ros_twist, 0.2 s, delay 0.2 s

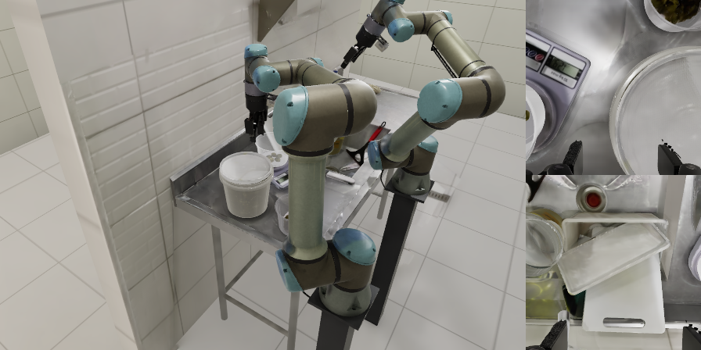R 371 -396 418, 47 -2 -88, 1 100 -2, 88. L 498 69 262, 0 1 -100, -17 99 1, 61. Camera -193 1052 951, 45 -67 -58, -83 -56 0

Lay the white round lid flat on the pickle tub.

right_twist: {linear: {x: 0.000, y: 0.000, z: 0.000}, angular: {x: 0.00, y: 0.00, z: 0.00}}
right_gripper: {position: 0.088}
left_twist: {linear: {x: 0.000, y: -0.001, z: 0.045}, angular: {x: 0.00, y: 0.00, z: 0.00}}
left_gripper: {position: 0.060}
